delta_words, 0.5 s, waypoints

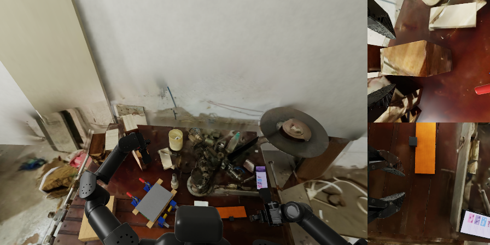R 424 1153 324, -2 98 20, 100 1 7, 39. L -295 1053 733, -24 87 43, -87 0 -50, 94. Camera 1226, 1 74 68, 100 -1 0

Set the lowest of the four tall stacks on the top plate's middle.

R right 0 cw 1 open 1 L left 3 down 12 away 15 ccw 1 close 1
